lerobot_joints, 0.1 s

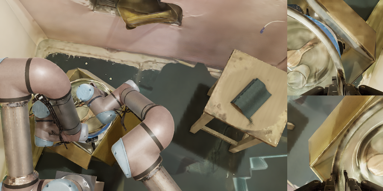R joints 136 -15 67 -135 -105 30, 454 258 -298, 12 -26 -96, -30 91 -29, 16. L joints 99 -27 136 -210 -87 -8, 369 514 -257, 18 8 -98, -31 95 2, 9. Camera 96 40 1369, 24 3 -97, 14 -99 0
{"right_j1.pos": 136.4, "right_j2.pos": -15.3, "right_j3.pos": 66.6, "right_j4.pos": -134.8, "right_j5.pos": -105.1, "right_j6.pos": 29.5, "right_grip.pos": 19, "left_j1.pos": 98.6, "left_j2.pos": -26.6, "left_j3.pos": 136.5, "left_j4.pos": -210.2, "left_j5.pos": -86.7, "left_j6.pos": -8.4, "left_grip.pos": 10}

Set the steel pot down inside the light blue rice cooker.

{"right_j1.pos": 136.8, "right_j2.pos": -9.8, "right_j3.pos": 62.9, "right_j4.pos": -136.3, "right_j5.pos": -105.1, "right_j6.pos": 30.1, "right_grip.pos": 0, "left_j1.pos": 99.4, "left_j2.pos": -18.0, "left_j3.pos": 132.4, "left_j4.pos": -214.7, "left_j5.pos": -86.7, "left_j6.pos": -7.6, "left_grip.pos": 0}
